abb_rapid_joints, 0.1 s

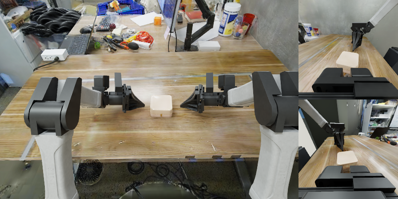R joints -3 122 67 9 -75 -43, 438 -117 40, 23 95 -19, 97 -24 -3, 0. L joints -4 125 73 12 73 37, 448 63 41, 15 -97 -19, -99 -16 4, 0. Camera -77 18 620, 70 2 -72, -1 -100 -3
T_ROB_R: MoveAbsJ [-3.1,121.8,67.4,9.0,-75.0,-42.7], vmax, fine, tool0;
T_ROB_R: g_MoveTo 0.0;
T_ROB_L: MoveAbsJ [-4.1,125.3,72.9,12.1,73.1,37.1], vmax, fine, tool0;
T_ROB_L: g_MoveTo 0.0;

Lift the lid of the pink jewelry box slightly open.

T_ROB_R: MoveAbsJ [-3.0,122.1,68.3,7.4,-75.2,-43.7], vmax, fine, tool0;
T_ROB_L: MoveAbsJ [-4.0,125.3,73.1,12.5,73.2,37.0], vmax, fine, tool0;
